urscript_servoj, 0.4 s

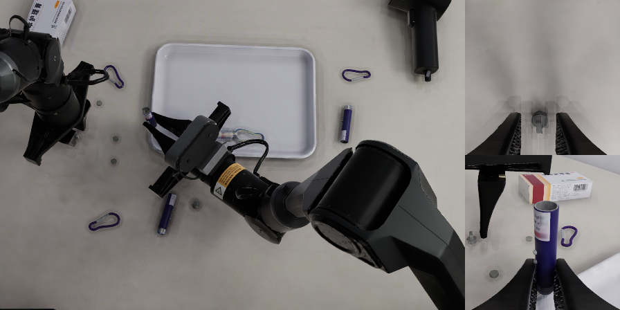R joints 53 137 -52 3 -66 -5, 319 115 51, 61 77 -18, 79 -61 7, 12. L joints -10 114 -61 -2 46 -75, 318 247 24, -4 1 -100, 92 -40 -4, 22. Camera -6 11 856, 33 -1 -94, 1 -100 1
servoj([0.9321, 2.3870, -0.9124, 0.0525, -1.1506, -0.0931]) # right
rq_move(226) # right
servoj([-0.1681, 1.9868, -1.0691, -0.0302, 0.8045, -1.3121]) # left
rq_move(200) # left

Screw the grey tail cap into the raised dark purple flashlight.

rq_move(238) # right
servoj([-0.1663, 1.9832, -1.0520, -0.0338, 0.7821, -1.3089]) # left
rq_move(198) # left
